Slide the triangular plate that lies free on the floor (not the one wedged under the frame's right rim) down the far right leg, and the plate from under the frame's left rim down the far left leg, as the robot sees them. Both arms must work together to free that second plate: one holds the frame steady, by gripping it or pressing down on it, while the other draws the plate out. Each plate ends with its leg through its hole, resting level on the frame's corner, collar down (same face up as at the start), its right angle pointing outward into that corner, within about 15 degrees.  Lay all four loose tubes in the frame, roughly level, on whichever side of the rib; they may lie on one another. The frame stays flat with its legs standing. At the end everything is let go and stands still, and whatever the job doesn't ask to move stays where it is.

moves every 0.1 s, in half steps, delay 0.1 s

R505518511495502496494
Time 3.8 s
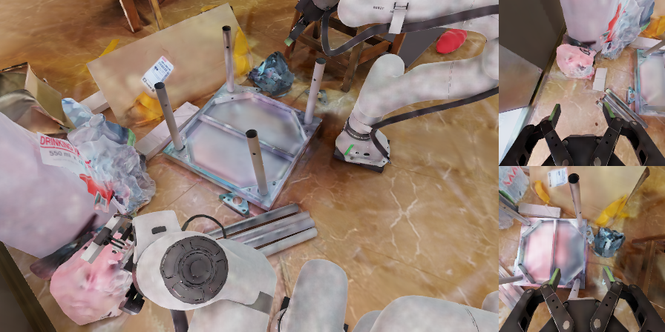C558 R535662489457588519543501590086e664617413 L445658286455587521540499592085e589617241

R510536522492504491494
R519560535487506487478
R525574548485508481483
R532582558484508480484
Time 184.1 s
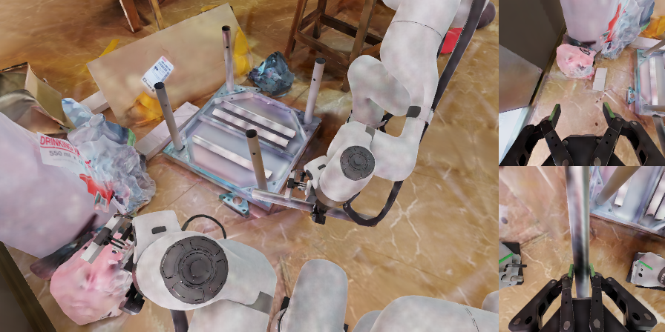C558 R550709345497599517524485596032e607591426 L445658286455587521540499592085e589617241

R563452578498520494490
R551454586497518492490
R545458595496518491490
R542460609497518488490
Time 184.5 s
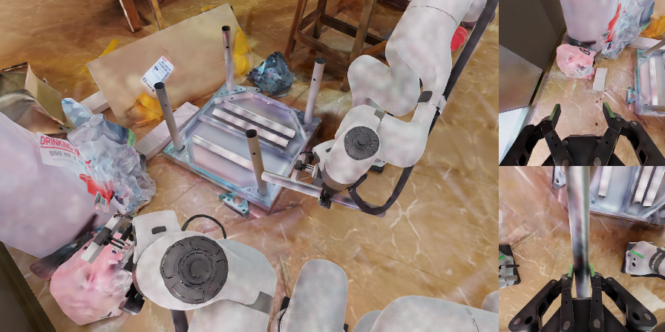C558 R556704354502598517534483592032e616590433 L445658286455587521540499592085e589617241

R538466592496514491490
R524474592494510492490
R511482591493508493490
R501488601493508493490
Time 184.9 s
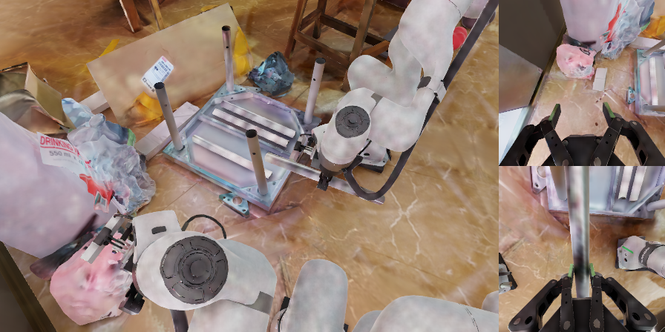C558 R557702366507598518541481589032e623591440 L445658286455587521540499592085e589617241

R502490585493506493490
R491494583491506494490
R481498583491504497490
R469502586491504497490
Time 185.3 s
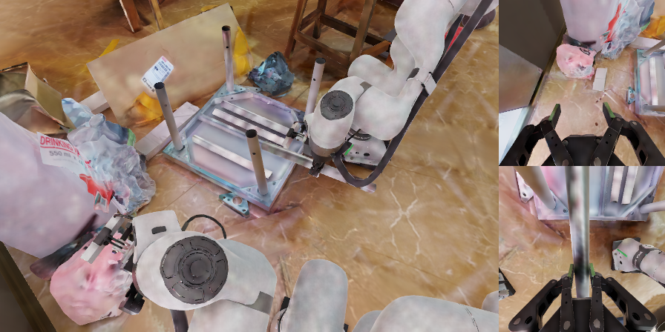C558 R554703378510598516545481587032e627592443 L445658286455587521540499592085e589617241

R475500573492502498490
R465504570492500503490
R456508571492500506490
R448512576493500507490
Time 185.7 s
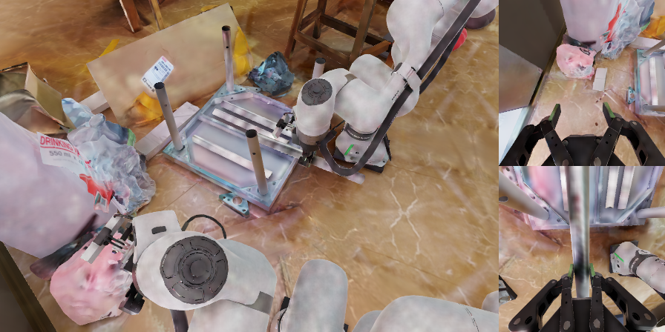C558 R548705387513598513548482586032e627592444 L445658286455587521540499592085e589617241

R458508567493498504490
R454512565493498504490
R449516561495496503490
R440522565496498505490
